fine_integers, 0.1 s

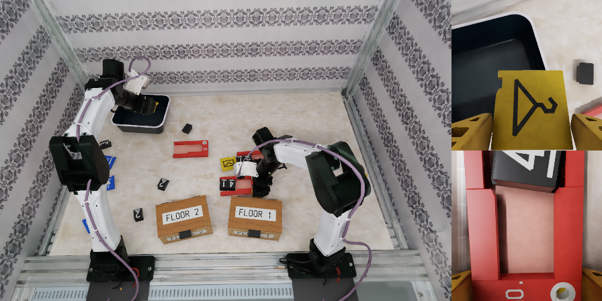R 279 -119 16, -2 34 -94, 100 6 0, 70. L 527 272 171, 52 -23 -83, -38 -93 2, 55. Camera -167 -41 893, 56 2 -83, -1 -100 -3
27888,-11914,1577,-19669,-20824,-3441,6999,52698,27222,17134,28308,-5441,8689,5547

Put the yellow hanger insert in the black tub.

27889,-11922,1592,-19663,-20815,-3446,6110,57277,30269,15184,29193,-2634,9617,4878
